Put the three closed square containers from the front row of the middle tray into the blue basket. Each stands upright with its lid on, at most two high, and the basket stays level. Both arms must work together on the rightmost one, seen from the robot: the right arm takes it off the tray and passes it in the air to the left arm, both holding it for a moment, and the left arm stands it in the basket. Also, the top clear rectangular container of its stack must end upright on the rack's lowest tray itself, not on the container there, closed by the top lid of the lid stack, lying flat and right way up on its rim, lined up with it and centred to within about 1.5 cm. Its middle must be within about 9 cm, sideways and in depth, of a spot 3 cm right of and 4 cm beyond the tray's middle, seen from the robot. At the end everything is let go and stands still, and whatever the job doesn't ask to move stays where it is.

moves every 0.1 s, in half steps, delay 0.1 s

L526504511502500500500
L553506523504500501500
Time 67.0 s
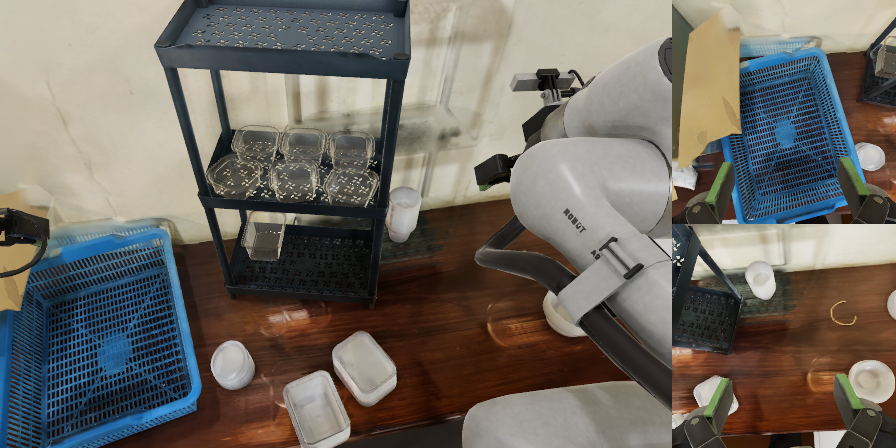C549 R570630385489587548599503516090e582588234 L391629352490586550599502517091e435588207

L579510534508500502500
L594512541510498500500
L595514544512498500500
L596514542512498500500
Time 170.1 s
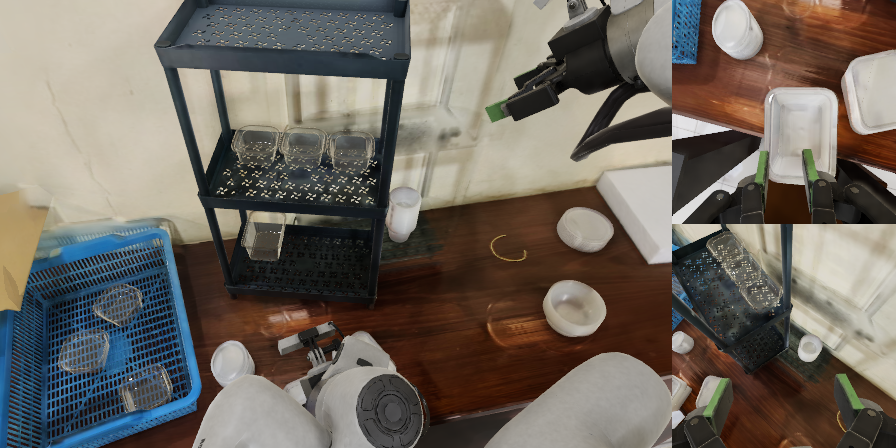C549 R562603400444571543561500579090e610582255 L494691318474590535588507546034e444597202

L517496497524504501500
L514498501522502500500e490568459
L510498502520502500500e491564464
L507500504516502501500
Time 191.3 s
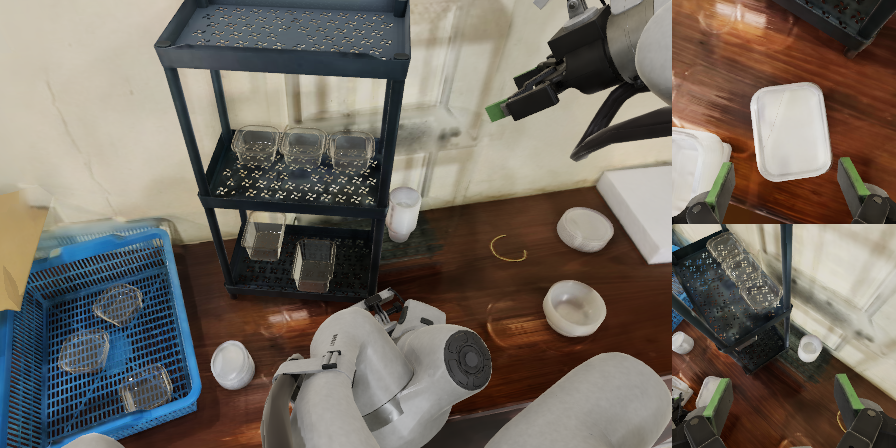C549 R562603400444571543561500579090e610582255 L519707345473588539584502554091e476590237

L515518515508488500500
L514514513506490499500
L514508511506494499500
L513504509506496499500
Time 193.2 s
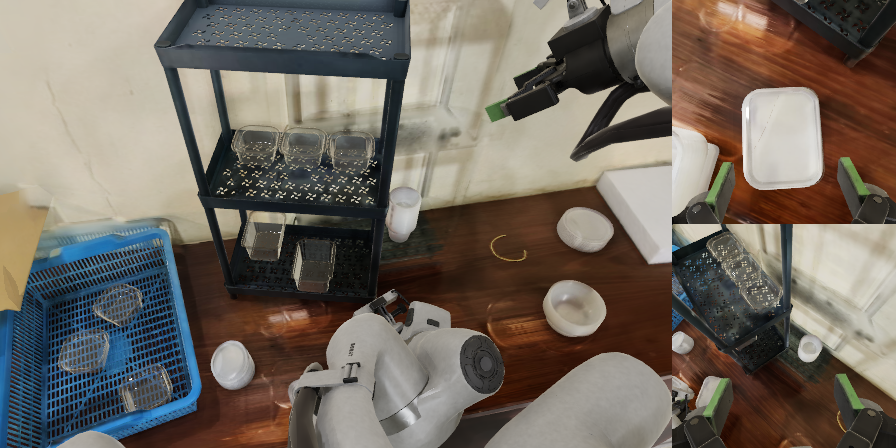C549 R562603400444571543561500579090e610582255 L520710348470586541581500559091e481597235

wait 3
L500510500496500501500
L499522504495500505500
L502536509492500509500
L505546513492502511500
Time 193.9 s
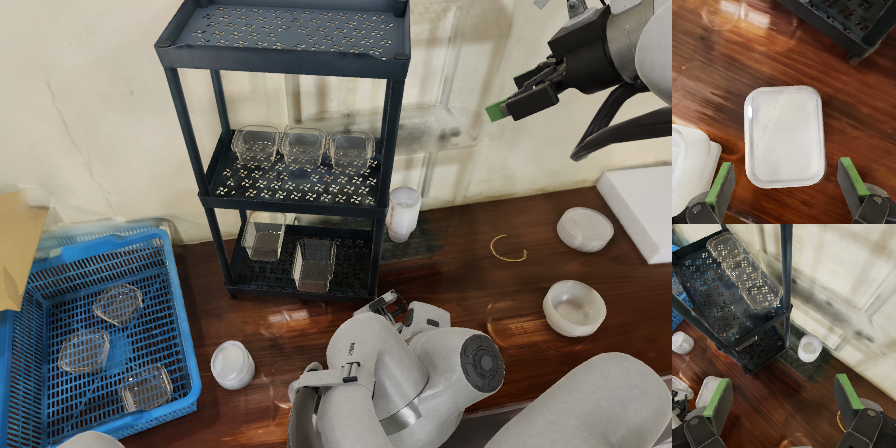C549 R562603400444571543561500579090e610582255 L520711347469586540580501560091e481596236

L508552520491502513500
L507552524493504515500
L505544524495504515500
L506538522497504514500
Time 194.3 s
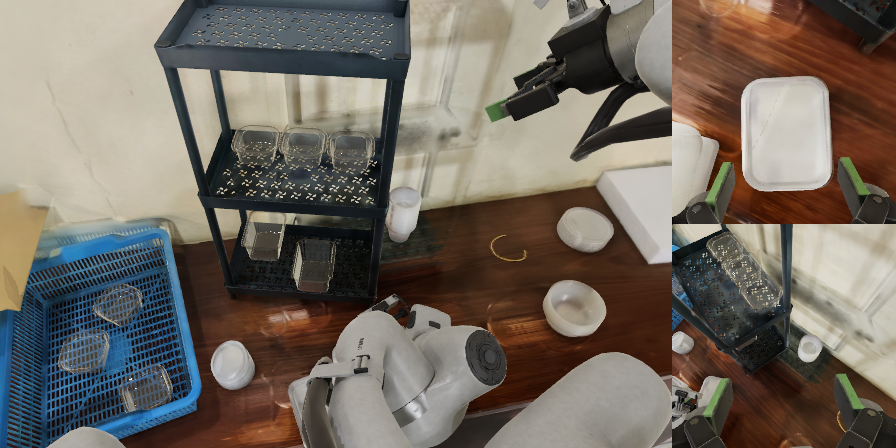C549 R562603400444571543561500579090e610582255 L520717347466587535579507561091e485598240

L504534519500506512500
L504532519500506510500
L503526517500506508500
L503520517500504508500
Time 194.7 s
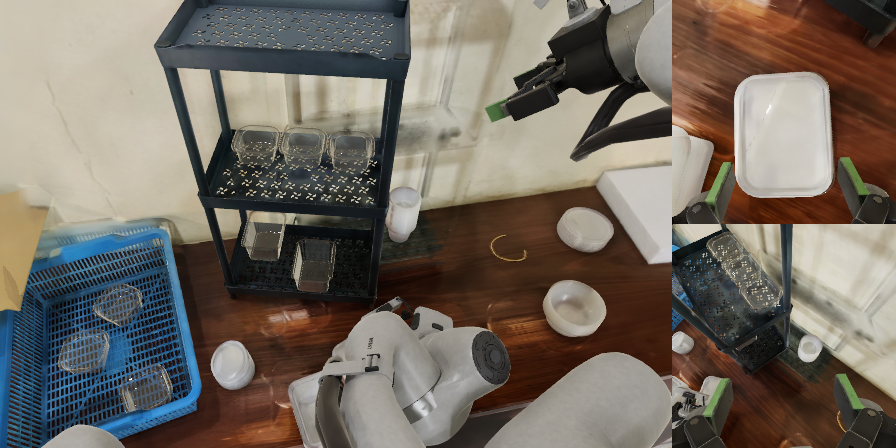C549 R562603400444571543561500579090e610582255 L521720347463587534579510560091e487601242

L501514516501504506500
L503512517501504506500
L497512514501504504500
L494512511501504504500
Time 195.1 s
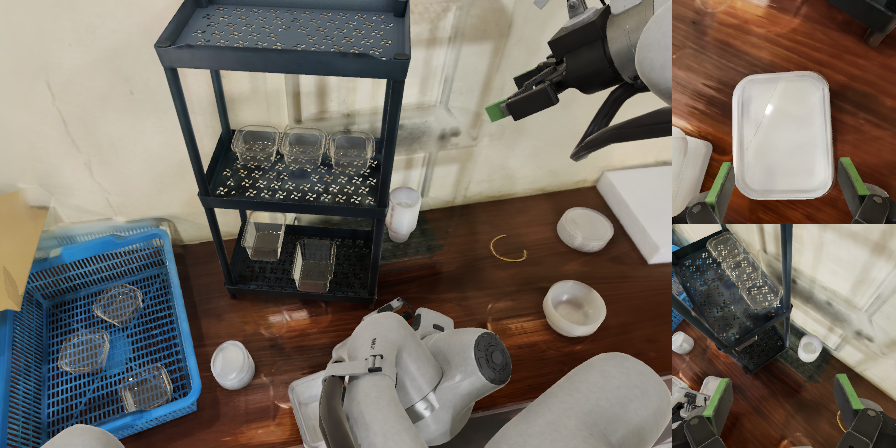C549 R562603400444571543561500579090e610582255 L521721347462586533579512560091e488602242

L490512508
L491510504
L487510502
L486508499502504500500
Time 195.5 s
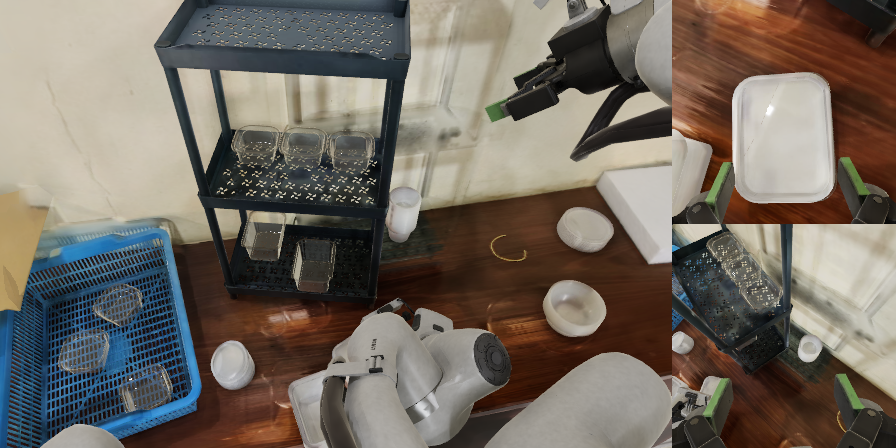C549 R562603400444571543561500579090e610582255 L520721348461586534579512560091e488602242

L486508499
L488508500
L492508500505504495500
L491508502508504491500
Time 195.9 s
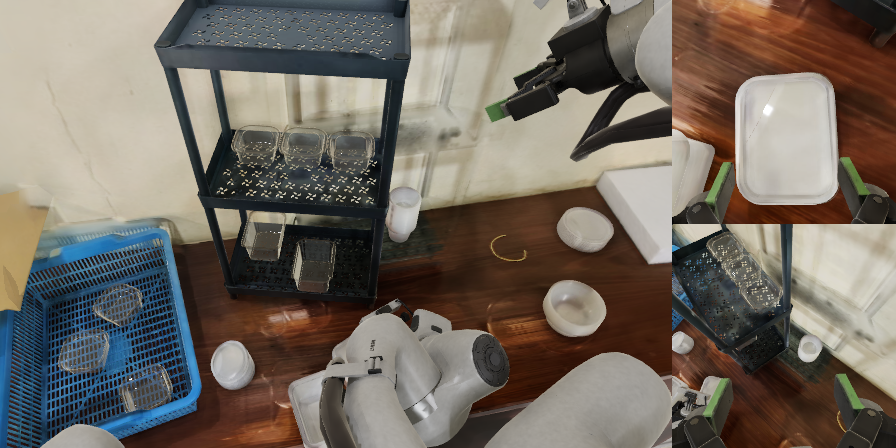C549 R562603400444571543561500579090e610582255 L520722347461586533579513560091e488602242

L490508500510504490500
L490508498511502488500
L494506499511500486500
L496504499511500486500
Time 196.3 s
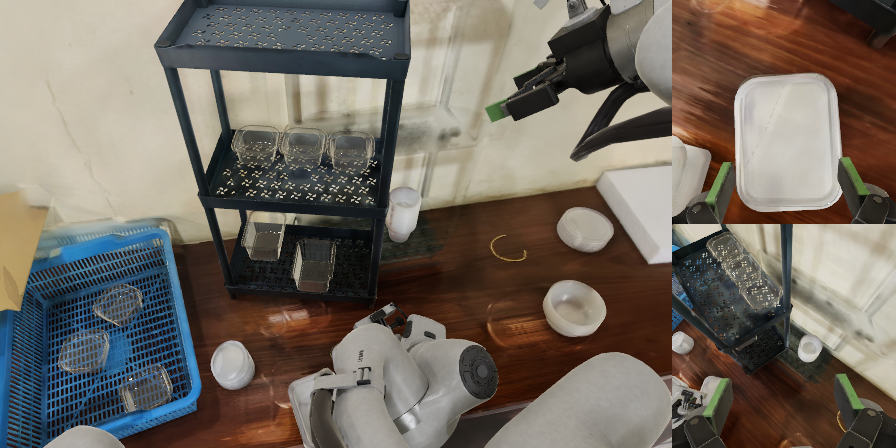C549 R562603400444571543561500579090e610582255 L519723348465586538581507559091e487602240

L496502499508498489500
L498500498505498493500
L500498498503496495489
L500498498503496496489
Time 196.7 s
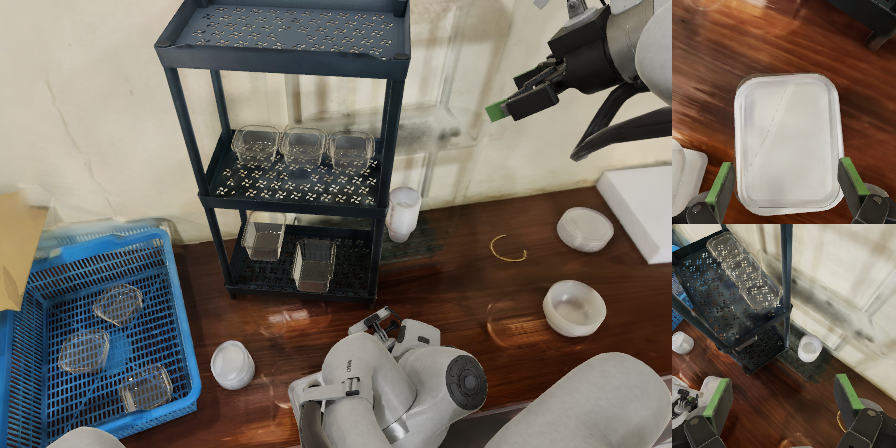C549 R562603400444571543561500579090e610582255 L518724348469586541581501558090e486602238

L500498498501496496491
L500498498501498496491
L500498498500498498491
hold
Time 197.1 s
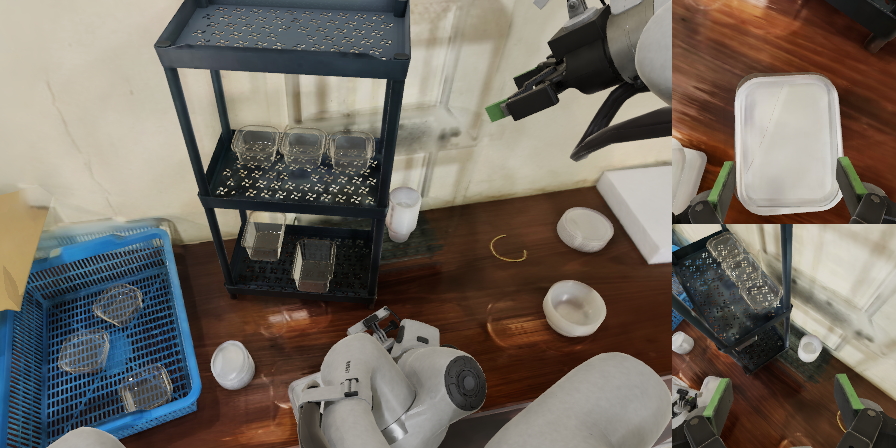C549 R562603400444571543561500579090e610582255 L518723348470586542581500559089e486602237

hold
hold
hold
hold
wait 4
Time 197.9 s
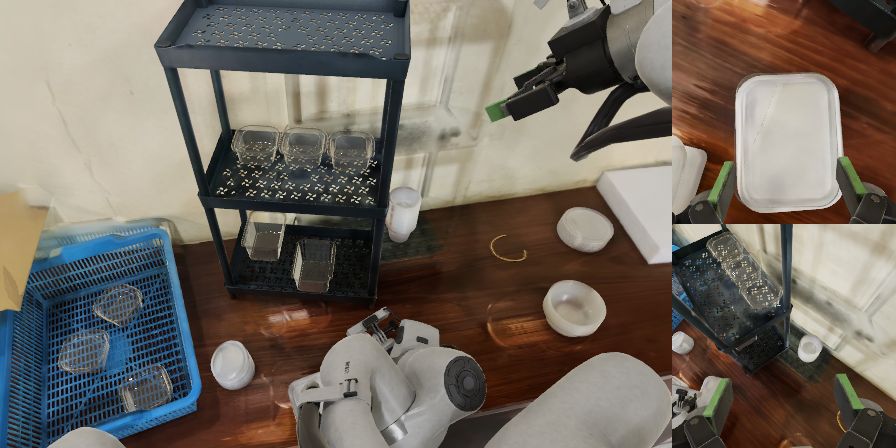C549 R562603400444571543561500579090e610582255 L518723347470586542580499559089e486602237

hold
L500488502
L502478502
L500456508
L500440510
L494428519500504502490
L491426525499510504490
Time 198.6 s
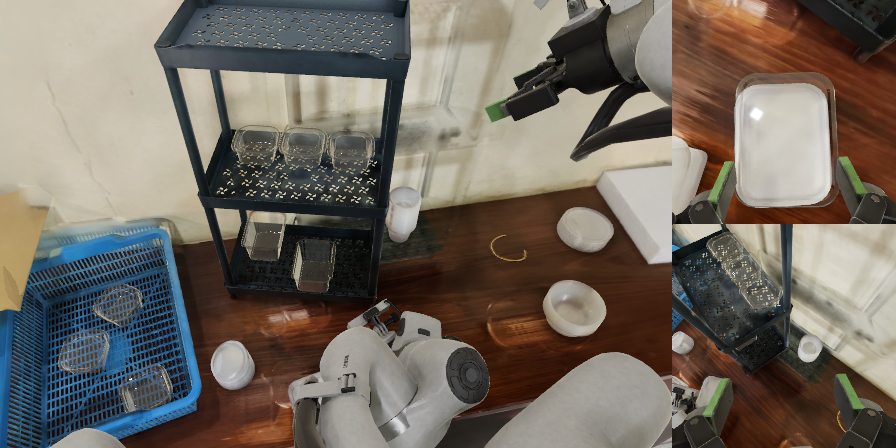C549 R562603400444571543561500579090e610582255 L519719349471586542580497560089e485601236

L472434537500514502490
L454442546500514502490
L453458544500514502490
L442464543500518502490
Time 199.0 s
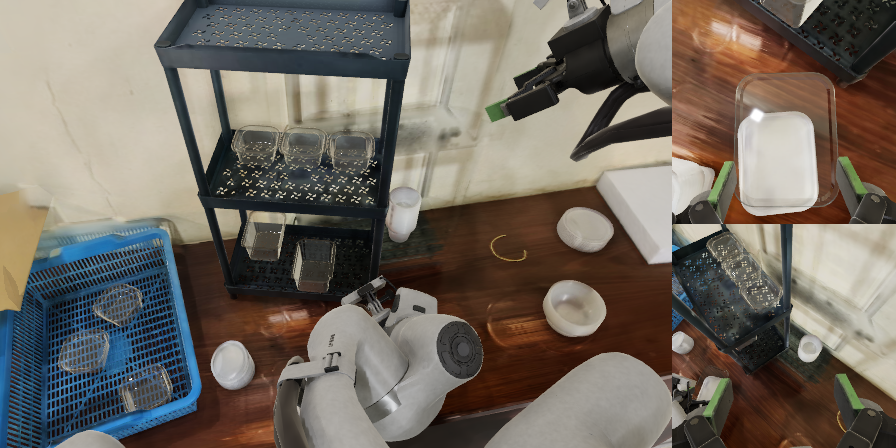C549 R562603400444571543561500579090e610582255 L516707355473586544582496557089e481595237

L437468540502524502490
L431470539502526502490
L424472534502532502490
L423474529502538502490
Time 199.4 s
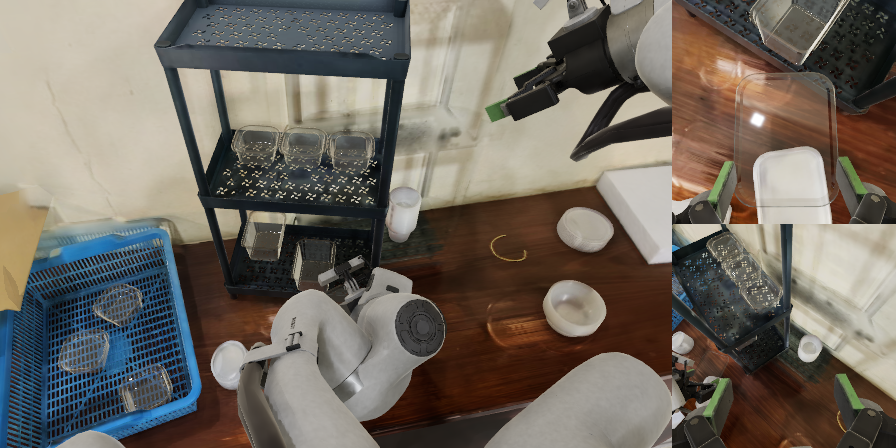C549 R562603400444571543561500579090e610582255 L506702362477585548586495550089e478590240

L445482518500532502490
L451488511499536504490
L459490510501538504490e461456533
L469492510501534504490
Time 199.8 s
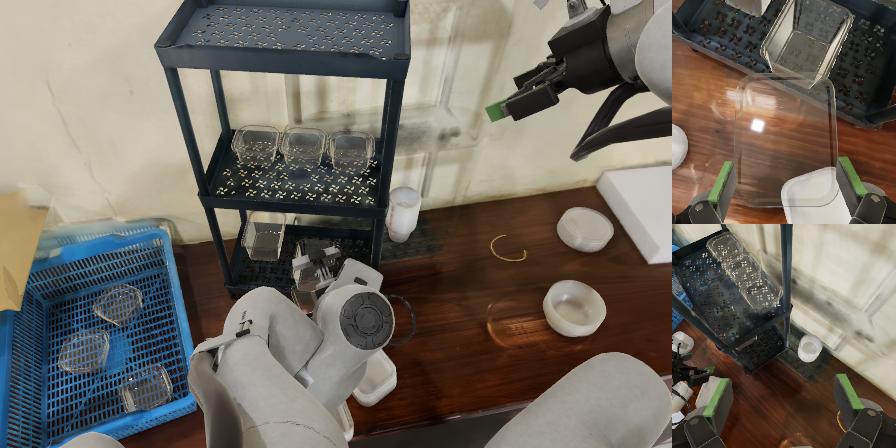C549 R562603400444571543561500579090e610582255 L496699366483584552593495537089e472583243

L471494511501536504490
L477494514501536504490
L479494514503536505490
L482498517501534504490
